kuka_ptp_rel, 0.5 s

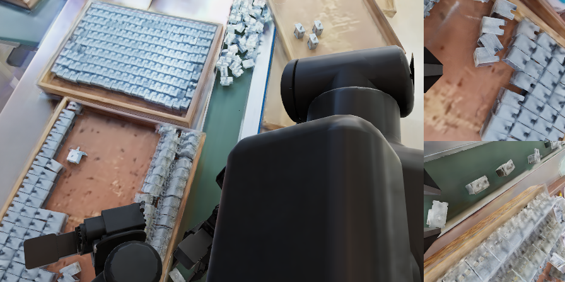R joints 23 -30 43 -140 10 54 15, 190 21 55, 36 61 -71, 86 -50 0, 39. L joints -93 15 -126 -124 157 -60 73, 372 26 137, 36 16 -92, 51 -86 5, 0. Camera 124 32 830, 9 -41 -91, -98 -22 0

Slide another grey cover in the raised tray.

R: GRIP(40.0)
L: PTP_REL {A1 -1.02, A2 0.05, A3 0.83, A4 -1.32, A5 0.51, A6 -0.33, A7 1.14}
L: GRIP(21.3)
